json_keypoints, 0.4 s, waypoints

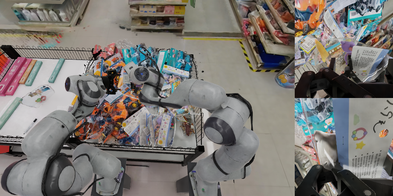R 533 185 472, 54 25 -81, -84 12 -53, 72. L 480 259 503, 52 -56 -64, 76 -3 65, 88. Camera -129 46 1343, 51 3 -86, 5 -100 -1
{"right": {"points": [468.2, 155.6, 569.1, 571.2, 179.7, 496.3, 494.0, 190.5, 448.2]}, "left": {"points": [417.2, 327.0, 579.3, 521.2, 257.8, 538.0, 439.0, 260.8, 467.7]}}

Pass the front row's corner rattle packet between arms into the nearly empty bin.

{"right": {"points": [468.1, 155.6, 569.1, 554.3, 182.2, 485.8, 510.7, 188.2, 458.7]}, "left": {"points": [432.3, 327.9, 599.4, 537.6, 258.6, 561.8, 458.9, 263.4, 487.9]}}
